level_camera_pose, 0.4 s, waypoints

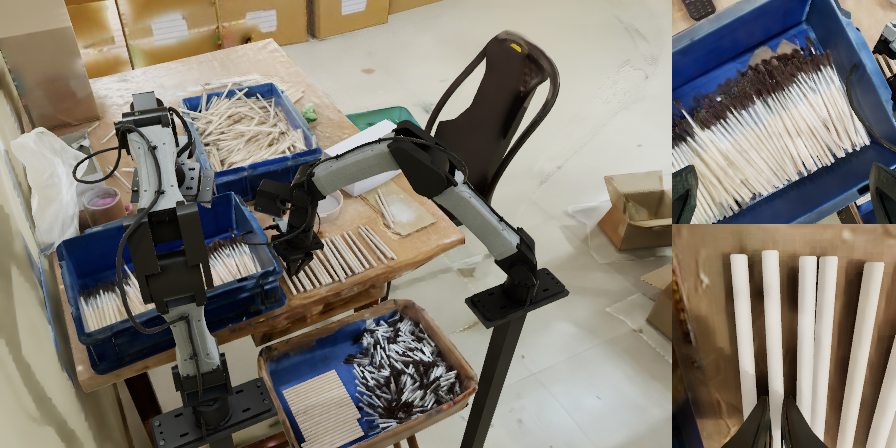R -100 966 919, -18 98 -9, 87 20 44, 9. L -293 710 857, 0 91 40, 100 0 -1, 98. Camera 981, 0 67 74, 100 0 0
R475742480482598491587520544009 L427677464500591540600500499098

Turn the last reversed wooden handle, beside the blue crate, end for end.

R474724481472596497585527545009 L427677464500592540600500499098
